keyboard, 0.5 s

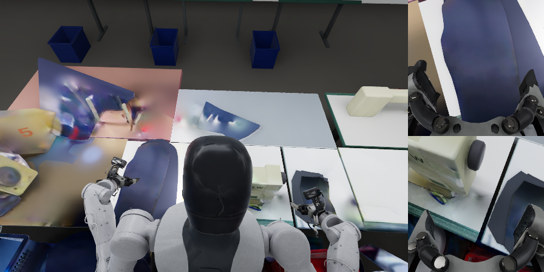R 480 1053 354, -26 58 78, 95 -2 32, 121. L -412 1077 495, 21 69 69, 94 5 -34, 121. Camera 1301, 0 82 57, 100 0 0

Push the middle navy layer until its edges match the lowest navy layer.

L> d9 f58 s11 k9 q8 j6
